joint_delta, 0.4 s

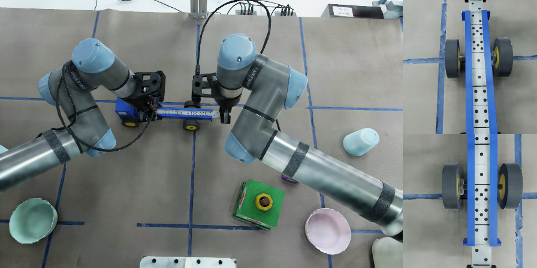R joints 38 -42 73 -83 115 -28, 543 -93 54, 0 0 -100, 100 -2 0, 21. L joints -41 -131 -68 -132 -126 20, 549 115 42, 0 -34 -94, -100 1 -1, 33. Camera 195 -22 807, 35 0 -94, 2 -100 1

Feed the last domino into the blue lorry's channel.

R498506495500499502479 L500500500500500500467
